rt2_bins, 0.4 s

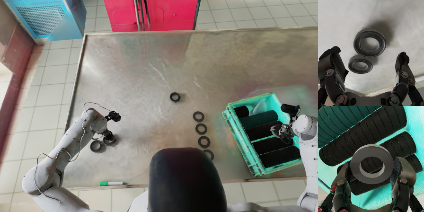R 383 -614 162, 29 -8 -95, -29 -96 -1, 75. L 444 325 56, 0 -3 -100, -67 -74 2, 93. Camera 72 38 1096, 47 -2 -88, -6 -100 -1

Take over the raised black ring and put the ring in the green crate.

0 128 128 123 127 128 127 129 127 128 125 131 129 128 55
